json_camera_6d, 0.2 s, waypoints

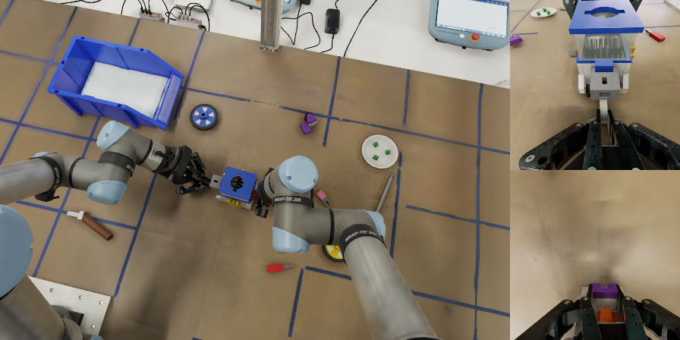R 14 79 959, -25 23 94, -27 92 -30, 35. L -140 40 985, 68 41 61, -28 91 -29, 12. Camera 972, 0 -31 -95
{"right": {"position": [0.014, 0.079, 0.959], "rotation": [0.930, 0.326, 0.169, -0.267, 0.917, -0.297], "gripper": 0.035}, "left": {"position": [-0.140, 0.040, 0.985], "rotation": [0.673, -0.031, -0.739, -0.282, 0.913, -0.294], "gripper": 0.012}}

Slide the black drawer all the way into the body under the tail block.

{"right": {"position": [0.014, 0.079, 0.959], "rotation": [0.930, 0.326, 0.168, -0.267, 0.917, -0.298], "gripper": 0.009}, "left": {"position": [-0.136, 0.041, 0.985], "rotation": [0.673, -0.030, -0.739, -0.282, 0.913, -0.294], "gripper": 0.000}}
